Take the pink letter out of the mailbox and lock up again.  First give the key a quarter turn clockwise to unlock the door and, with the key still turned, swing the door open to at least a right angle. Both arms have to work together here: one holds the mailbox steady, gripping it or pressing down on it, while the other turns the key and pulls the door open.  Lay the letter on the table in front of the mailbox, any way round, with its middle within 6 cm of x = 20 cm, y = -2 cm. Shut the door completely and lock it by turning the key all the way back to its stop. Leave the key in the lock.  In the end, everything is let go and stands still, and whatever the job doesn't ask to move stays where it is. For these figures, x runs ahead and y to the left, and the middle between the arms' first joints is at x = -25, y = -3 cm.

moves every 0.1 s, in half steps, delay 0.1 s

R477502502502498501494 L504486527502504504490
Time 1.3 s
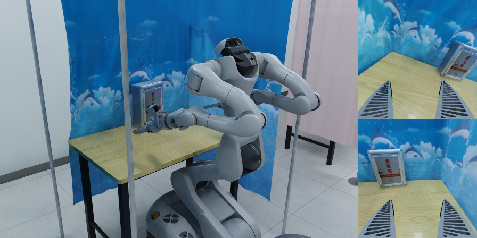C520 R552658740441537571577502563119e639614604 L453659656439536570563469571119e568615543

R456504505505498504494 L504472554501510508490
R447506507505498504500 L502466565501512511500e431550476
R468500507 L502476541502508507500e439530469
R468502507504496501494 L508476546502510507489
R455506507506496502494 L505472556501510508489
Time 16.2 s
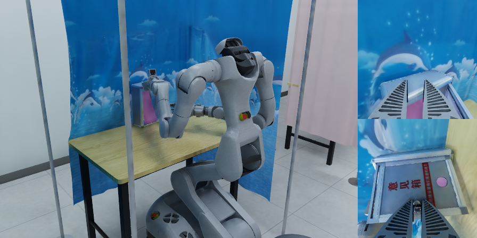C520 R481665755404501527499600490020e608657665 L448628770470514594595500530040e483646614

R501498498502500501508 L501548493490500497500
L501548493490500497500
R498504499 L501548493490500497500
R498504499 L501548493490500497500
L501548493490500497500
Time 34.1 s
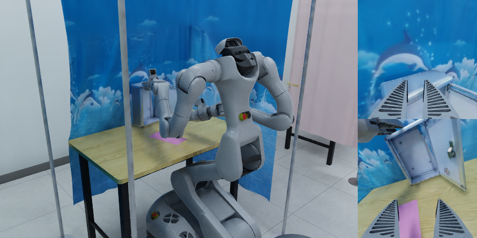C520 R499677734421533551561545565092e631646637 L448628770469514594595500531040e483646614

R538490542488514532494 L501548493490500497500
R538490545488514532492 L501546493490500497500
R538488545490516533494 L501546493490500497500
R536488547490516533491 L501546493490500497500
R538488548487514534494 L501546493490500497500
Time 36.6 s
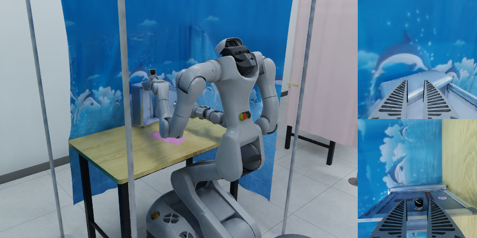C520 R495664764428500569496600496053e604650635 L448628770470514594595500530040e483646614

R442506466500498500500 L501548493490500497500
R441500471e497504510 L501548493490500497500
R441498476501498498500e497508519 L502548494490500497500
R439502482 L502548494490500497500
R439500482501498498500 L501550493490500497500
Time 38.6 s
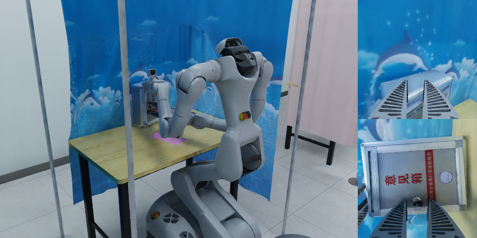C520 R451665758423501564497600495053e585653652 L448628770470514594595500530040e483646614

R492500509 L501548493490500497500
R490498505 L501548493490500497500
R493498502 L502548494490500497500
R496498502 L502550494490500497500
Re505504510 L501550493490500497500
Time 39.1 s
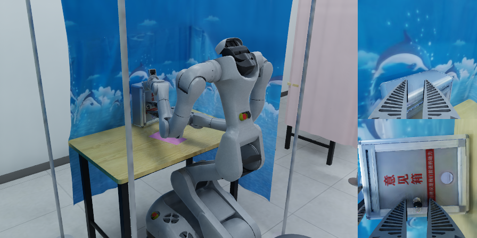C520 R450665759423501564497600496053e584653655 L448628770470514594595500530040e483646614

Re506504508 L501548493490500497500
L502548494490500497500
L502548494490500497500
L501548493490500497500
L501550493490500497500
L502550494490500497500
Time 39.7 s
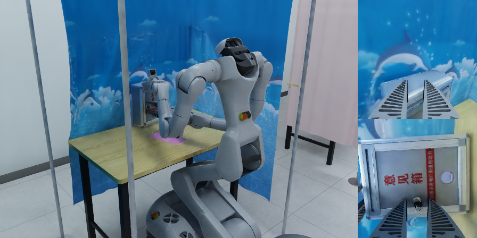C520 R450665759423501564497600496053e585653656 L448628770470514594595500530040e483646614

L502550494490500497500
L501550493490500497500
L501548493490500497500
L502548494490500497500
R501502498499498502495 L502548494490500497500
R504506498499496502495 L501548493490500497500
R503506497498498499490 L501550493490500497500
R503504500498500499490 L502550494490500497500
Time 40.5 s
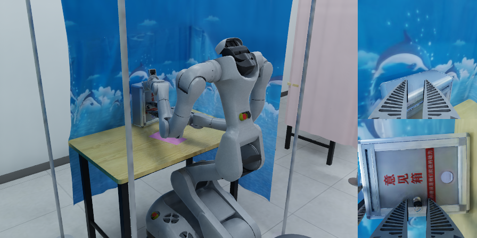C520 R450665759422500563497600495043e585654656 L448628770470514594595500530040e483646614

R503502500500500500490 L502548494490500497500
R503502500500500500490 L501548493490500497500
R503502500500500500490 L501550493490500497500
R501504498500500500490 L502548494490500497500
R501502498500500500490 L502548494490500497500
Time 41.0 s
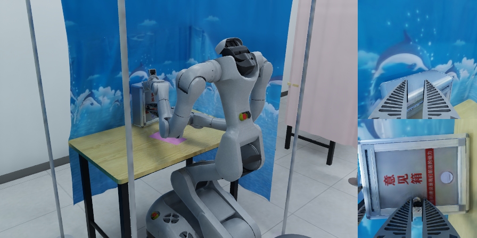C520 R450665759422501563497600495021e586654656 L448628770470514594595500530040e483646614

R502500501500500500490 L501548493490500497500
R502502501500500500490 L501550493490500497500
R500500500500500500495 L502550494490500497500
R500500500500500500495 L502550494490500497500
R500500500500500500495 L501548493490500497500
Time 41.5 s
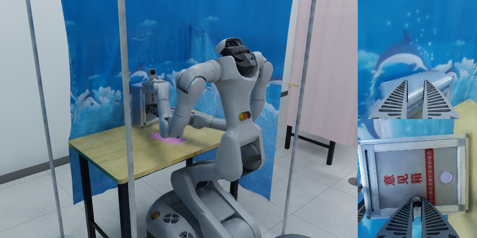C520 R450665759422500563497600495020e586654656 L448628770470514594595500530040e483646614

R500500500500500500505 L501548493490500497500
L502548494490500497500
L502548494490500497500
L501548493490500497500
L501550493490500497500
L502550494490500497500
L502548494490500497500
R500500500519500484500 L501548493490500497500
R499500502536500470500 L501550493490500497500
R495500506543500465500 L502550494490500497500
R495500506543500465500 L502548494490500497500
R497500503543500465500 L501548493490500497500
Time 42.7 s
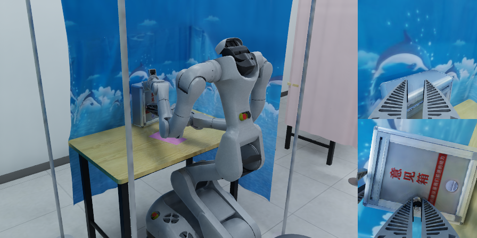C520 R450665759423500563520595524020e588655660 L448628770470514594595500531040e483646614

R502500501543500465500 L502548494490500497500
R503500500543500465500 L502548494490500497500
R503500500543500465500 L502548494490500497500
R499500504543500465500 L502548494490500497500
R494500508544500464500e505500525 L502550494490500497500
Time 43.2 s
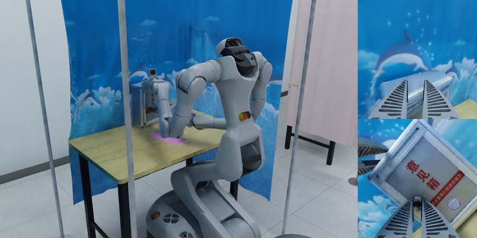C520 R450666759423500564547568557020e592656667 L448628770470514594595500531040e483646614

R495500506544500464500e503500524 L502550494490500497500
R497500503543500465500 L502550494490500497500
R500500503543500465500 L502550494490500497500
R502500501541498464500 L502548494490500497500
R502500501542500462500 L502548494490500497500
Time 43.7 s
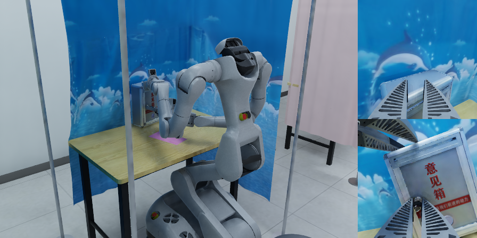C520 R450666759423500564563518576020e595656675 L448628770470514594595500531040e483646614

R499500504544500464500 L502548494490500497500
R494500508543500465500 L502550494490500497500
R495500506544500464500e502496525 L504550493490500497500
R498500506525500479500e501498511 L504550493490500497500
R502502501505500494500 L504548493490502497500
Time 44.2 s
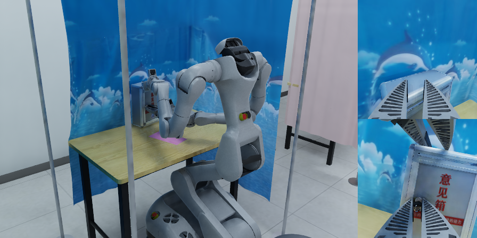C520 R450665760423499564562479575020e598655681 L448628770469514594595500531040e483646614

R505500497 L505548494490502497500
R507502498 L505548494490500497500
R500500500 L504548495490500497500
R500500500 L504548495490500497500
L505550494490500497500
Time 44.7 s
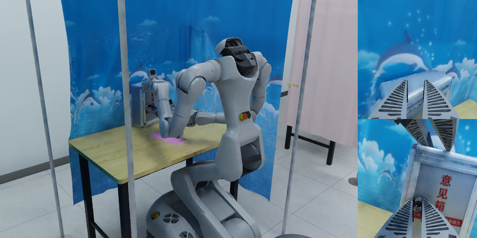C520 R450665760423500564562478575020e598655681 L448628770469514594595500531040e483646614

L505550494490502497500
L504550493490502497500
L504550493490500497500
L504548495490500497500
L504548495490500497500
L505548494490500497500
L505548494490500497500
L504550493490502497500
L504550493490502497500
L505550494490500497500
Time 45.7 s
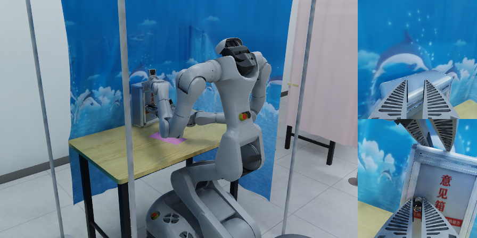C520 R450665760423500564562478575020e598655681 L448628770470514594595500531040e483646614

L504548495490500497500
L504548495490500497500
L504548493490500497500
L504548493490500497500
R500500500500500500529 L504550495490500497500
R500500500500500500529 L504550495490500497500
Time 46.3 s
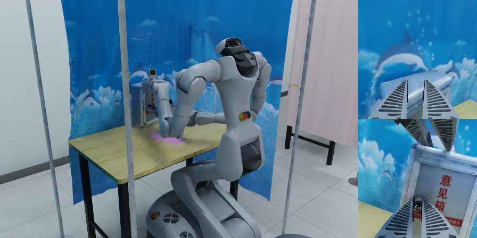C520 R451665760423500564562478575039e598655681 L448628770469514594595500531040e483646614

R498502499500498500516 L504548493488502498500
L504548493488502498500
L502550494490500497500
R497498497 L502548494490500497500
R498498499 L505548494490500497500
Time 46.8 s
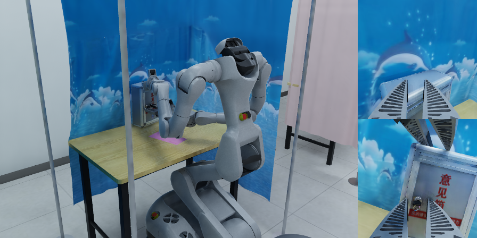C520 R451666760423500564562478575048e600656680 L448628770470514594595500531040e483646615

R520498480492500506509 L504522495490500497500
R541498464485500511509 L504496495490500497500
R552504463485502511512 L502478494491500498500
R548508468487502510509 L502464494
R536508476491502508505 L498462496
R529506485492502506510 L502478486
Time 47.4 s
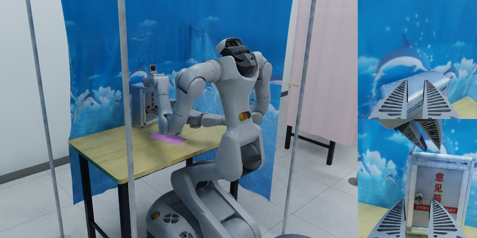C520 R460665751423500564563493577065e608656675 L449622769470519593595501531040e482644618

R525504489493502505509 L504490477
R522502490495502503505 L505496475
R518502491495502503500 L504502480
R515502497 L501502483
R514502499 L500504484
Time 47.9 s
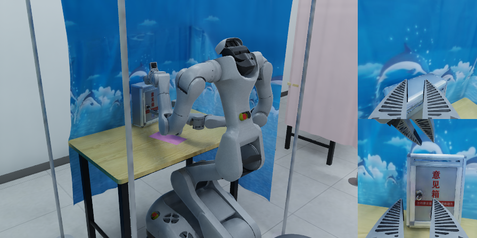C520 R463666748423500564564497577072e612656672 L451620765470519594595501530040e482645618

R513500498497500503500 L500504484
R511500499 L499506486
R511502499497502500500e506500484 L499504486
R510502498497502500500e504500483 L500504487
R507504495 L499506492e491498489
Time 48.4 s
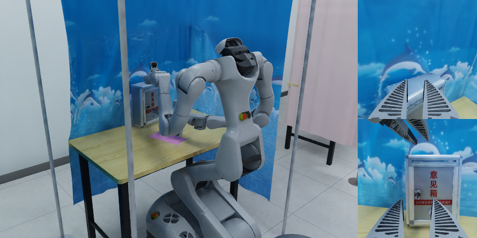C520 R465665747423500564564500577072e613656670 L451619762470519594595501530040e482645617

R504502501 L497508495e489498491
L493504496
hold
hold
hold
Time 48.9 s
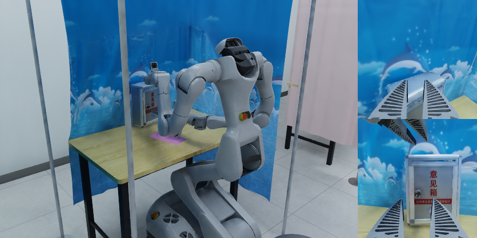C520 R466665747423500564564500577072e614656670 L451620762470519593595501531040e481645616

hold
hold
hold
hold
hold
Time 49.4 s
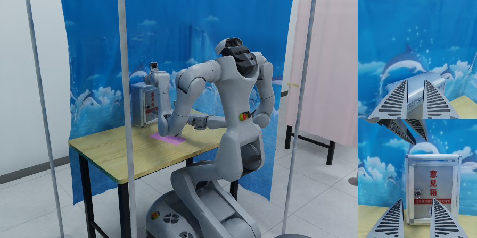C520 R466666747423500564564500577072e614656669 L451620762470519593595501531040e481645616

hold
hold
hold
hold
hold
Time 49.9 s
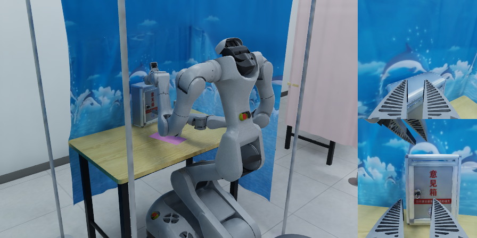C520 R466666747424500564564500576072e614656669 L451620762470519593595501531040e481645616

hold
hold
hold
hold
hold
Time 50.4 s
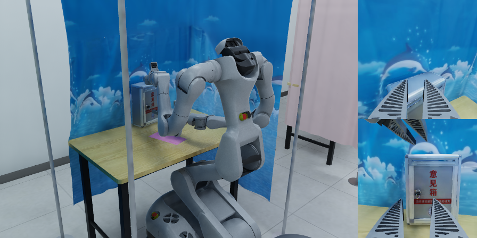C520 R466666747424500564564500576072e614656669 L451620762470519593595501531040e481645616

done
